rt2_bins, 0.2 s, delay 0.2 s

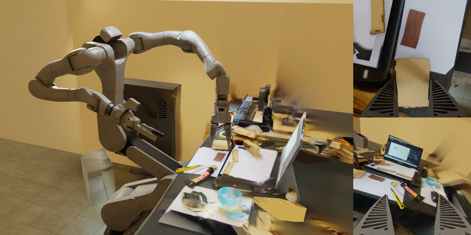R 358 -260 167, 92 -1 -40, 12 -95 30, 119. L 563 93 21, 2 -8 -100, -98 -22 0, 80. Camera 958 -1669 818, -32 88 -34, 94 34 0

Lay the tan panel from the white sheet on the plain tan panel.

0 128 128 128 128 128 128 2 128 128 128 128 128 128 106
